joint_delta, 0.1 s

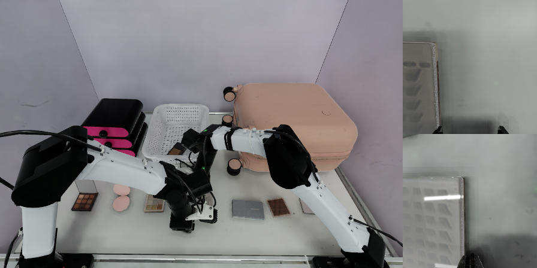R joints 51 148 124 -62 -22 -32, 269 30 14, -26 28 -93, 96 -7 -29, 0. L joints -67 116 69 -34 4 26, 138 45 17, 0 -17 -99, -100 6 -1, 40. Camera -166 0 682, 75 1 -67, 1 -100 0

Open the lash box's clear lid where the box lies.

L500499500505498501507
